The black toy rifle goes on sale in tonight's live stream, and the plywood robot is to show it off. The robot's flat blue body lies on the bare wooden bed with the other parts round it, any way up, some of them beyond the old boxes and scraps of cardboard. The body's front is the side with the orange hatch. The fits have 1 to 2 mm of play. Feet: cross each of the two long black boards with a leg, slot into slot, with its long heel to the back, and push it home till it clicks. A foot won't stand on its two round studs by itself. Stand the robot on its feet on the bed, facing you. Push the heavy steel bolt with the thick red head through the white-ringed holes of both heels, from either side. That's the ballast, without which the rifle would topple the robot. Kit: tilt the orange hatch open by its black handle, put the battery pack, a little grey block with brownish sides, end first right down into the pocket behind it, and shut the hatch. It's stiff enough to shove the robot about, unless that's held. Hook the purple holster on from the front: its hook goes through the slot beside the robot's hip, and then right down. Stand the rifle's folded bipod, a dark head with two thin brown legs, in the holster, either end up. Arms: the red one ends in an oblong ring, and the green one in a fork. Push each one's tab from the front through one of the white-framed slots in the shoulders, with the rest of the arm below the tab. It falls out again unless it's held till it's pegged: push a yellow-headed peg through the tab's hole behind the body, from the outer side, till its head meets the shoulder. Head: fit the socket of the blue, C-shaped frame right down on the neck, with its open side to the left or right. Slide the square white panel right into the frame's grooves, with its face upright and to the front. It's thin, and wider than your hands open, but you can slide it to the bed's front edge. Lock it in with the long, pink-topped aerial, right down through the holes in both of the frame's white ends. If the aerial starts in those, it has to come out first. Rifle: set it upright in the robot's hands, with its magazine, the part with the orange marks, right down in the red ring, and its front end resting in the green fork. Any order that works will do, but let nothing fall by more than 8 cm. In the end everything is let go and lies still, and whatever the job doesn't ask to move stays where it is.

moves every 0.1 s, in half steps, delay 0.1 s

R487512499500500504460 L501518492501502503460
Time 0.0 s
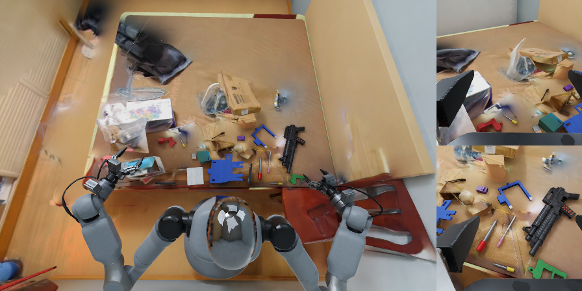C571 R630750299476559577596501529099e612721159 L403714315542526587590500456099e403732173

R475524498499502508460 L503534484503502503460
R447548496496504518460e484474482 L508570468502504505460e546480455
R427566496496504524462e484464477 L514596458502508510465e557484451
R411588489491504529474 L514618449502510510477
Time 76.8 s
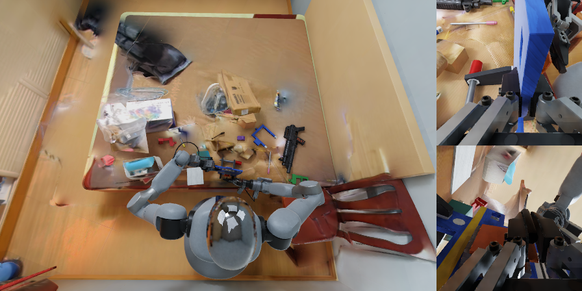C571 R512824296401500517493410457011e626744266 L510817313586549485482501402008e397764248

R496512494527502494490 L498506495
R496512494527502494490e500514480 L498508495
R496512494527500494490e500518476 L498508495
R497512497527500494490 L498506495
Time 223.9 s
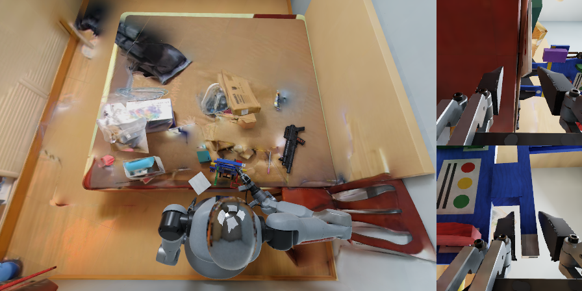C571 R529787311437500578501400500028e644730230 L462864268537499593499400499037e440774190

hold
hold
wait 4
L504488511
L508478521
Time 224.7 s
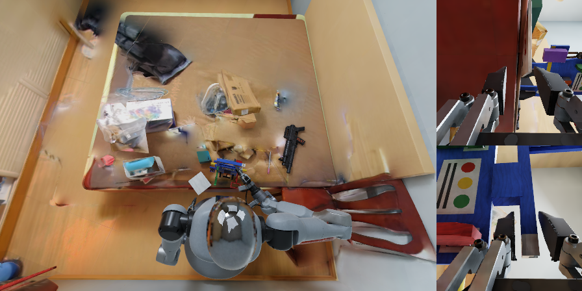C571 R530787311437500578501400500028e644730230 L462864269537500593499400500032e440774190

L512472532
L513474541503498499500
L512482542
L513490539e484502511
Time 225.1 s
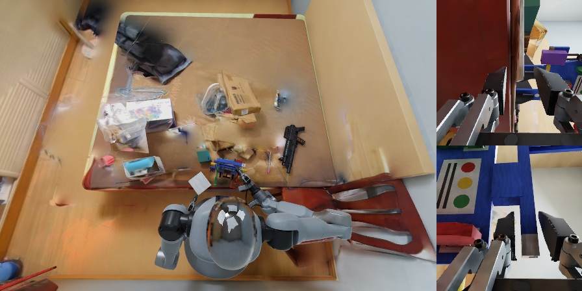C571 R530787311437500578501400500028e644730230 L464861275537500593500400500032e439772187

L511496534e479504513
L517496530
L510496517
L503496508
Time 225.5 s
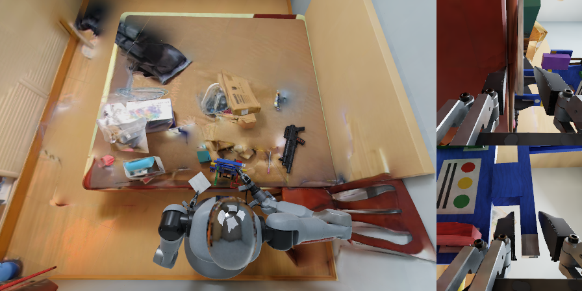C571 R530787311437500578501400500028e644730230 L466860281536499593499400500032e437772188

hold
hold
L502498501500498500468
L502500501500498500468
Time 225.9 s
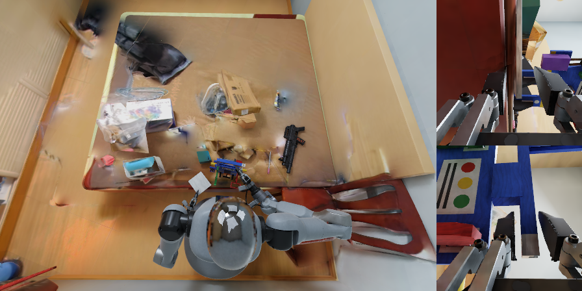C571 R530787311437500578501400500028e644730230 L467860282536499593499400499026e437772188

L501500498500500500480
hold
hold
hold
